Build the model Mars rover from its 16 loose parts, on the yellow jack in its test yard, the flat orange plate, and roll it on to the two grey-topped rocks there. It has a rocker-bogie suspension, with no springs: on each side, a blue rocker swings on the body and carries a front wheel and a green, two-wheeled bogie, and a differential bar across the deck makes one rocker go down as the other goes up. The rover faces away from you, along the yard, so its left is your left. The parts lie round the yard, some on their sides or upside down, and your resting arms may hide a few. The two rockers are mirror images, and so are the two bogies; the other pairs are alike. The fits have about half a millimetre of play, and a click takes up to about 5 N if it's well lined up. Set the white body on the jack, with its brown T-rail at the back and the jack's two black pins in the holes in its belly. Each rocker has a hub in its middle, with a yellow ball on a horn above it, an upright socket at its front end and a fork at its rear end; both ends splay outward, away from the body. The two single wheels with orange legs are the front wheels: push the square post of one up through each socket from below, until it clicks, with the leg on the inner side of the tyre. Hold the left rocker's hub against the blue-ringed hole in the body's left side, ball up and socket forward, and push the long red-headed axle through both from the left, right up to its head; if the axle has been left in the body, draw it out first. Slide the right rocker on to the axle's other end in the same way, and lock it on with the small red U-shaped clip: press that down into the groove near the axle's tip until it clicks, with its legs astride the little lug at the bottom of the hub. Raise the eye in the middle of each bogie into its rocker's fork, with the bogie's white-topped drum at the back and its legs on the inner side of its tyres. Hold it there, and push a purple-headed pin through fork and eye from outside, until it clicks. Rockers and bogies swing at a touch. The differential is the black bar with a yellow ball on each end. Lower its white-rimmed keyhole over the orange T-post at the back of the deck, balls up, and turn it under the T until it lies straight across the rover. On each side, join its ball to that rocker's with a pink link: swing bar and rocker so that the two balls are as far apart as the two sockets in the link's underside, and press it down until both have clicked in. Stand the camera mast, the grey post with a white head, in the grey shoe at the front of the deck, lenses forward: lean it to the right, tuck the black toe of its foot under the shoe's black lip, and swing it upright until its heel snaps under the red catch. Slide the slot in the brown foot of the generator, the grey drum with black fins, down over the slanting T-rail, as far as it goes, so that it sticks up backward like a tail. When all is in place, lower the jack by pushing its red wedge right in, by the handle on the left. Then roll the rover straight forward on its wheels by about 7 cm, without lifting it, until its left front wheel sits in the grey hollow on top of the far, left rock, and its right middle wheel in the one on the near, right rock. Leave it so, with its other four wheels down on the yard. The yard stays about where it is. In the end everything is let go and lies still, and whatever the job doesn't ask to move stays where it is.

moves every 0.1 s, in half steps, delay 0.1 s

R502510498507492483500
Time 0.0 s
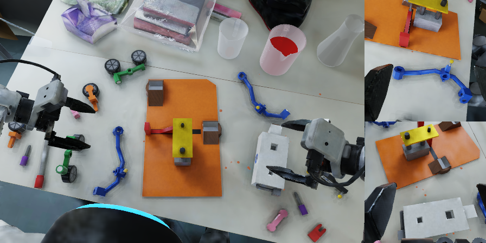C568 R545623287428559537540491591082e570608224 L457634297582556493507478403082e412613255

R504518497515484465500
R507530495525468440500
R511536494531458426500e505462481
R515542492532448418500e505454481
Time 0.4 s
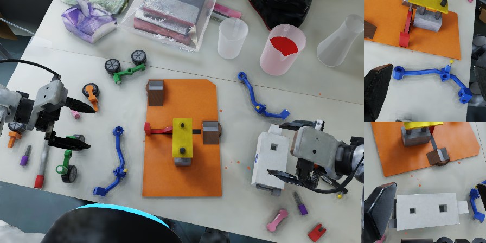C568 R546626286439570536525475593082e570607223 L457634297582556493507478403082e412613255

R514542488532440416500
R513540490530432419500
R517540489526430417500
R519538489524428417500e499466496
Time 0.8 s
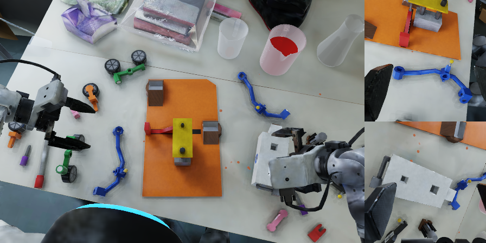C568 R548634283466588533475457587082e570601221 L457634297582556493507478403082e412613255

R521540489520428420500e499470494
R516542487517426423500
R511542492517428427500
R509542493514434435500
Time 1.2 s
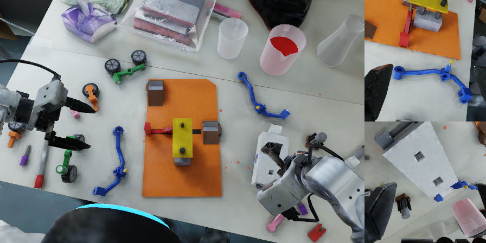C568 R550641281494593537425472560082e570597220 L457634297582556493507478403082e412613255

R505540493512442444500
R499536496508454458500
R497530496505466469500
R497520496503480481500
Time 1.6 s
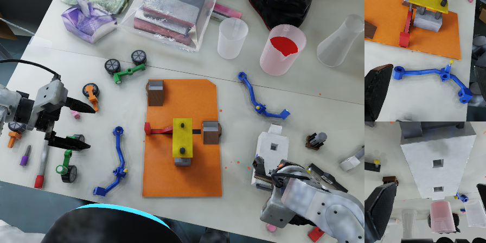C568 R551648280510589545405496530082e570599220 L457634297582556493507478403082e412613255

R497510496501490492500
R498506498
R498506498
R500504498
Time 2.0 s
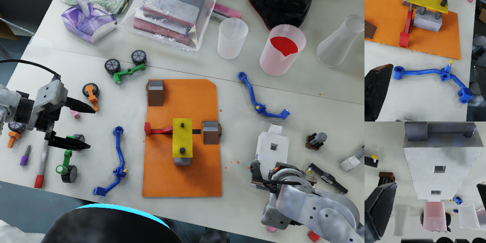C568 R551649279512588547403501523082e570600220 L457634297582556493507478403082e412613255

R500504498
hold
hold
hold
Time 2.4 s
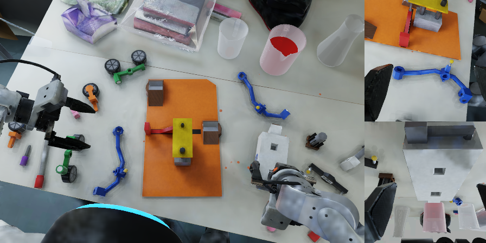C568 R551649279512588546403501523082e570601220 L457634297582556493507478403082e412613255

hold
R502518514
R502536528
R506548529500500500500
R509554519
R509534509
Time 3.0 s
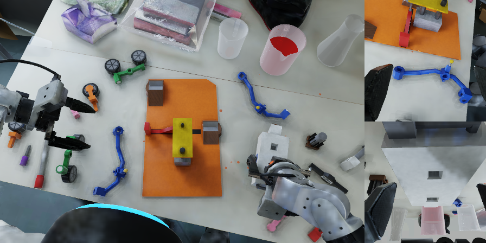C568 R551655284510587548403499523082e570606223 L457634297582556493507478403082e412613255

R505514503
R504502499500498498468
R500500500500498500468
R502500500500500500480
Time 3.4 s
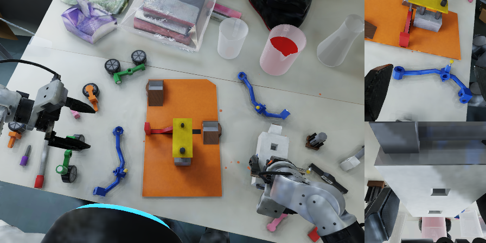C568 R551658285511588547403500523068e569609224 L457634297582556493507478403082e412613255

R500500500500500500487
R500500500500500500487
R500500500500500500487
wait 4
R494478499499504504490 L507492505523498505500
R488456498496506511490 L512484512544496510500
R455434497487522536490 L521466519577494515500
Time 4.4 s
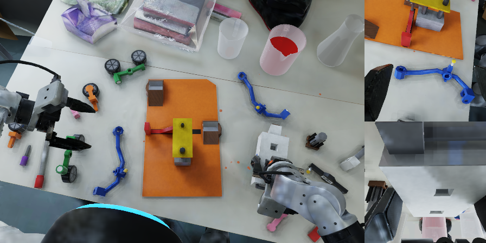C568 R551657284511588546403500524064e569608225 L457635297581558497508484402082e411613254

R426426495481538560490 L528450526596494518500e477494445
R397426489468550582490 L530440526610492522500e481500438
R388426483457556589490 L532432525617492523500
R380422484448556595490e496484541 L531424520620492520500
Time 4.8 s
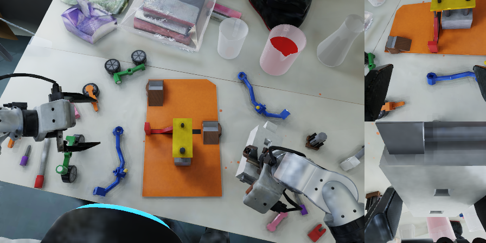C568 R539643284490593535415474545064e570604229 L461630300574559532512535407082e408614244

R382424479440554596490e496482539 L528420514621492522500
R386422479431550591490 L524418500620496520500
R386420481425548590490 L523416490618500521500
R386412485418540585490 L522416472616506521500
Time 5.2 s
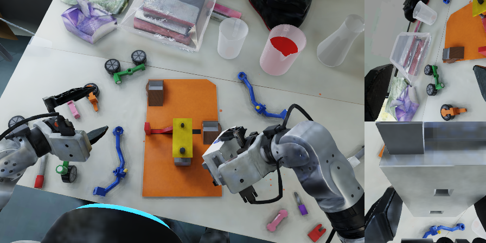C568 R519628283448584514455459579064e568603237 L465619303566530569509588453082e409620234

R393410486411536582490e480494556 L526416460615512523500
R395408488408528577490e473494561 L530420443611522526500
R399408489406522573490 L535426434608528530500
R407414490413512566490 L536448428599538538500
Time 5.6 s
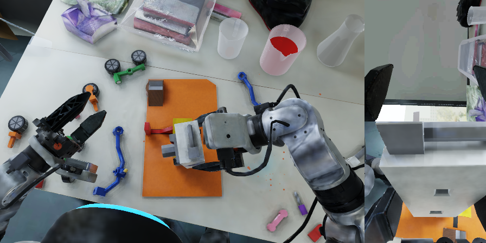C568 R501613283415553494487491599064e564603247 L469603297570488570497598521082e413626228

R422416492420508557490 L539462425591546543500
R442428493440502541490 L542496431577552557500
R456440490454498533490 L543520439568552565500
R477460493477496520490 L538542454552544565500e492474568
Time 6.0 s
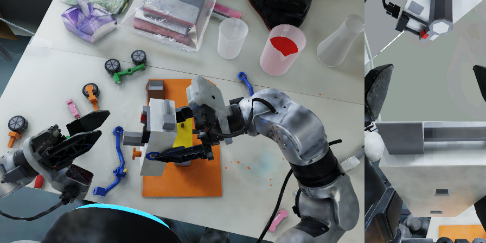C568 R488602283403520484491532594064e558607256 L476596284591479536487567573082e412625235

R487472492492496513490 L529550467541538560500e497476563
R495480495501496506490 L521548479527528546500
R495480491503494506490 L514544486518520538500
R495482491503494506490 L507530493505510521500
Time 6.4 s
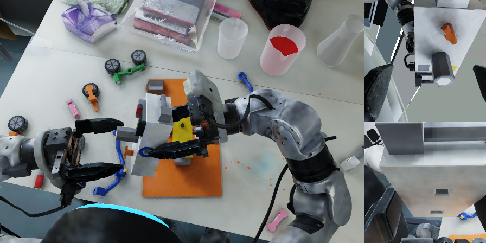C568 R487601283402515484491539591064e556608257 L481602278599504512487539591082e411620245

R495482491503494506490 L504518497500504510500
R497484492503496506490 L502508500
R497488496 L500504500
R498494498 L500504500
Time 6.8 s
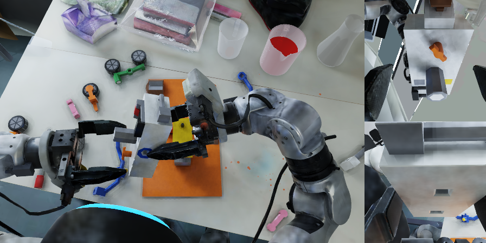C568 R486599282402513482489539592064e556607258 L481605278599510510487536592082e411619247

hold
hold
hold
hold
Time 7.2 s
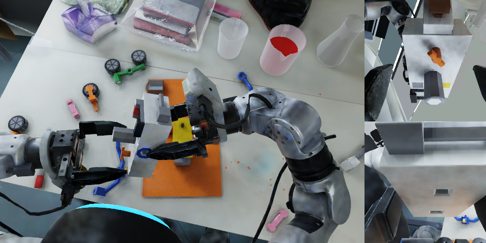C568 R486598282402513482488538592064e556607258 L481605277599511509488537592082e411619247

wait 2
L521500505
L542502510501500496500
L554502506
L553504502
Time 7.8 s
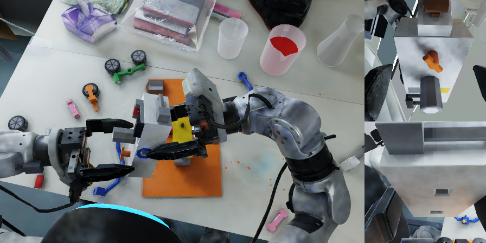C568 R486598282402513482488538592064e556607258 L485606279599510510487537592082e412619249

L532504499
L516500498
L504498497500502500468
L504496497500502498468
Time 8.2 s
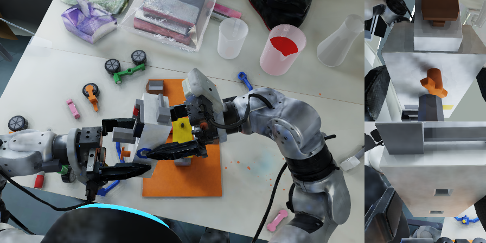C568 R486598282402513482488538592064e556607258 L490607279599510510488537592076e413620252

L502496498500502498480
L502498500500500500487
L502498500502500500486
L502496500502500500486
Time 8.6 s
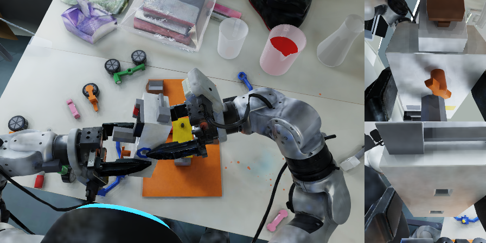C568 R486598282402513482488538592064e556607258 L491607279599509509488538592064e413620252

hold
hold
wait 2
R500500498500498500514
R500500498500498500513
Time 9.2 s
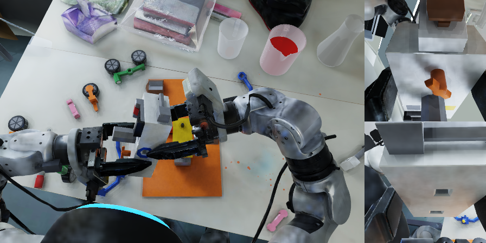C568 R486598282402512482488538592065e556607258 L491607279599509509488538592064e413620253

R500500500500500500509
R501506504 L500494498
R501506504 L500494498
R502506502 L500494500
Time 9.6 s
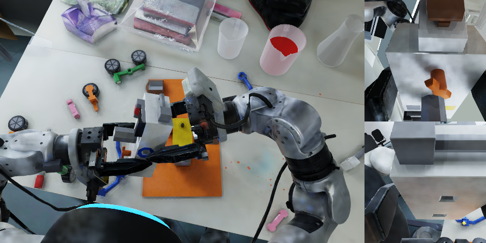C568 R486597282402512481487537592076e556607258 L491607279599510509488537592064e414620253

R502504500 L500496500
hold
hold
hold
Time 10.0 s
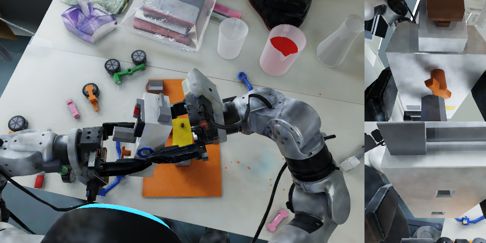C568 R486598282402512481487537592076e556607258 L491606279599509509488537592064e414620253

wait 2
R521498505
R544496508
R569506518504510501500 L507512507491504520490
R581516524506518501500 L516524514482508539490
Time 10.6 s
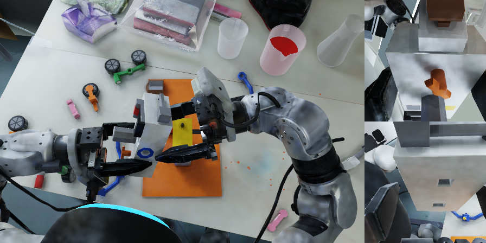C568 R491598282402512482488538592076e558607255 L491606279599510509488537592064e414618254

R598534536512536500500 L521544521467506560490
R612546548516548498500 L524558523456500567490
R620554557519558495500 L520572523447490577490
R619550563523560494500 L517580522444484581490
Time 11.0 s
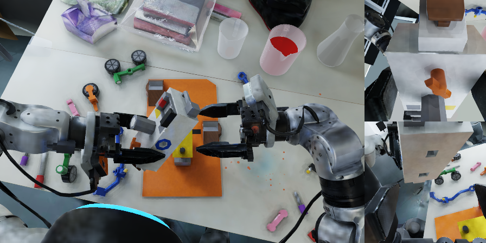C568 R509606289401513506510536593076e565609243 L495610282590542504477541588064e416601265

R610544560523558492500 L511590521444464587490
R602540557523556492500 L511590521447450591490
R579530543519544491500 L509588521459430587490
R562520533515534494500 L511582523470418581490
